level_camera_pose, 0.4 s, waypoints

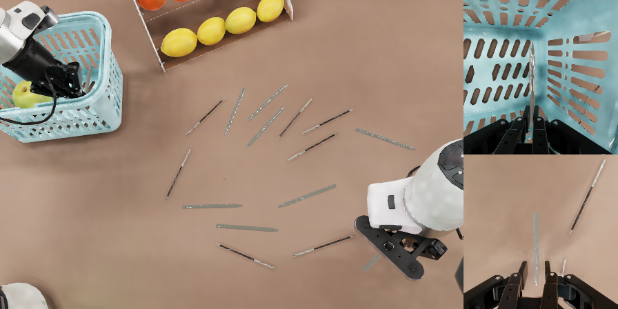R 213 819 178, -1 100 0, -66 0 75, 28. L -420 745 479, 34 93 -9, 94 -34 6, 10. Camera 851, -11 91 40, 99 12 0
R553705295499600500434500575028 L395686370534593491594466506010

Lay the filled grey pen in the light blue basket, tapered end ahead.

R553705295499600500434499575029 L396705373534594492594466504000
